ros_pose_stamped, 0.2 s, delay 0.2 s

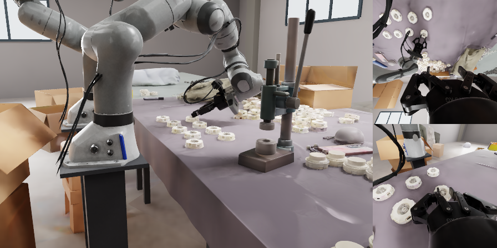R 430 181 33, -74 48 -46, 55 84 0, 36. L 352 307 417, 51 0 -86, 1 100 0, 88. Camera -124 -1201 335, 34 91 -23, 94 -35 0
right_pose: {position: {x: 0.4301, y: 0.1814, z: 0.0331}, orientation: {x: -0.246, y: -0.820, z: -0.147, w: 0.496}}
right_gripper: {position: 0.0360}
left_pose: {position: {x: 0.3519, y: 0.3073, z: 0.4172}, orientation: {x: 0.007, y: 0.965, z: 0.001, w: 0.263}}
left_gripper: {position: 0.0876}

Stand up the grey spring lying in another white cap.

right_pose: {position: {x: 0.4278, y: 0.1802, z: 0.0448}, orientation: {x: -0.272, y: -0.830, z: -0.137, w: 0.468}}
right_gripper: {position: 0.0357}
